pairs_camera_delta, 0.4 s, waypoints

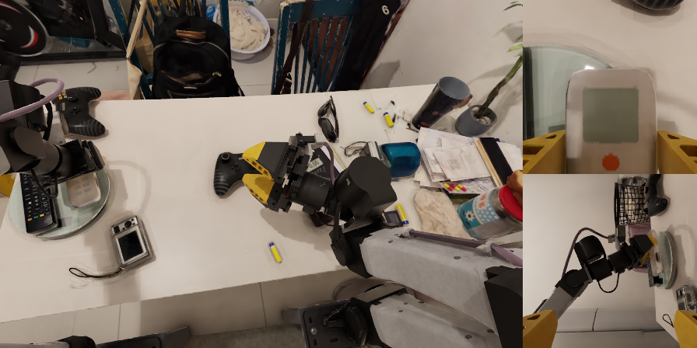R -19 -10 448, -93 -35 11, -8 48 87, 75. L -387 -14 549, -25 8 96, 89 -38 27, 54. Camera 578, 8 -46 -88

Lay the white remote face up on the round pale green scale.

R: position x=+0 y=+0 z=+0 rotation rx=+0.1 ry=+0.0 rz=+0.0 grip=+1 | L: position x=-8 y=+14 z=+12 rotation rx=-0.7 ry=-0.7 rz=-0.7 grip=-6
